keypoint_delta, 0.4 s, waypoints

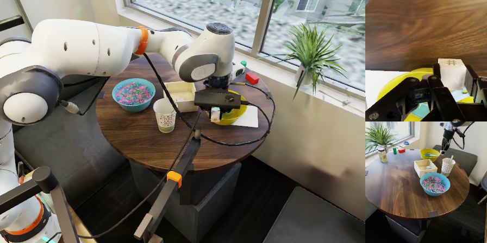R 124 655 651, 8 99 6, -98 7 18, 30. Camera 755, 1 73 69, 100 -1 0

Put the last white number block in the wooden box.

R387432561487497520545496505
